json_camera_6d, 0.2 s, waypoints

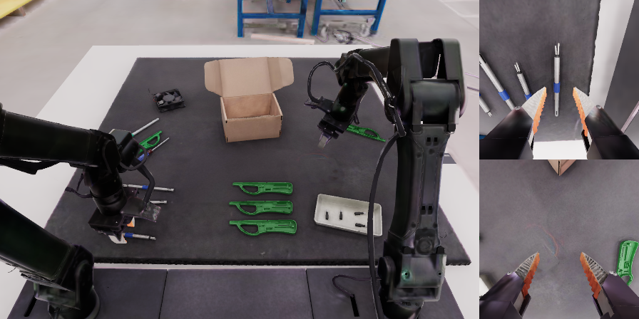R 248 -65 875, -16 60 78, 54 -61 58, 65. L -256 157 693, 1 73 68, -14 68 -72, 41. Camera 623, -1 -73 -69
{"right": {"position": [0.248, -0.065, 0.875], "rotation": [-0.826, -0.514, 0.230, 0.541, -0.610, 0.580], "gripper": 0.065}, "left": {"position": [-0.256, 0.157, 0.693], "rotation": [0.990, 0.089, -0.105, -0.138, 0.678, -0.722], "gripper": 0.041}}

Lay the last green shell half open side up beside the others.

{"right": {"position": [0.284, -0.088, 0.891], "rotation": [-0.745, -0.603, 0.286, 0.648, -0.550, 0.527], "gripper": 0.066}, "left": {"position": [-0.256, 0.156, 0.693], "rotation": [0.990, 0.091, -0.107, -0.140, 0.678, -0.721], "gripper": 0.040}}
